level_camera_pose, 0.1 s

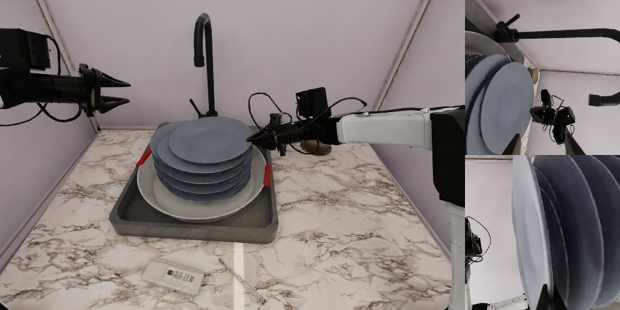R 59 387 531, -91 36 20, 35 93 -10, 3. L -262 252 536, 74 32 60, 27 -95 17, 38. Camera 563, 1 64 77, 100 -2 0
R515597383409536520535593490003 L434563384574532560527405517038

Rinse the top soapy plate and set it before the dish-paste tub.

R515596382409537521535593488000 L438561384576532557528405517038
